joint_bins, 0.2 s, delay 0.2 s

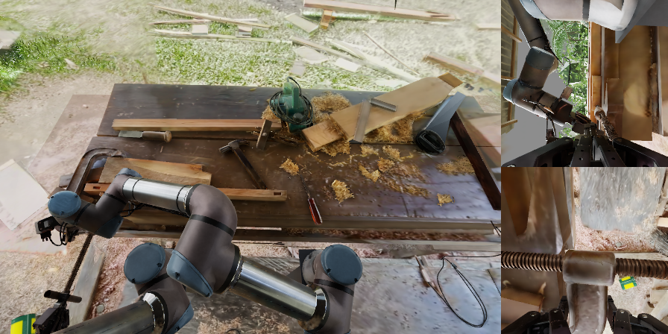R joints 161 -31 52 -137 -83 -14, 150 645 38, 3 44 -90, -100 6 -1, 50. L joints 213 -59 116 -61 -142 86, -90 570 90, 100 -7 -5, -5 0 -100, 0. Camera -109 -12 970, 50 -1 -87, 0 -100 1

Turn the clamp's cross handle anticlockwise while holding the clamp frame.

128 128 128 128 128 128 30 126 133 123 127 126 128 0
